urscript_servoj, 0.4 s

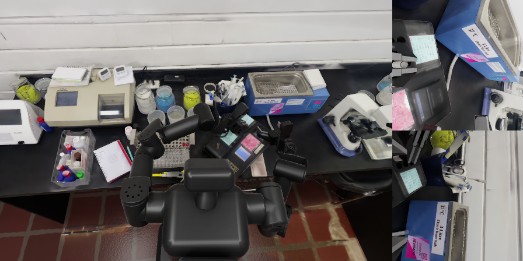R joints 0 -12 -27 -146 -4 69 40, 457 -325 189, 92 26 -27, 28 -96 1, 107. L joints -72 6 -69 -87 78 53 20, 484 -224 139, 40 -68 -61, -87 -50 -1, 11. Camera -180 44 1131, 53 -1 -85, 1 -100 2
servoj([0.0049, -0.2049, -0.4766, -2.5508, -0.0742, 1.1993, 0.7031]) # right
rq_move(0) # right
servoj([-1.2502, 0.1130, -1.1979, -1.5227, 1.3583, 0.9270, 0.3563]) # left
rq_move(230) # left

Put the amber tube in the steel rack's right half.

servoj([-1.2721, 0.1098, -1.1729, -1.5275, 1.3934, 0.9599, 0.3768]) # left
rq_move(194) # left
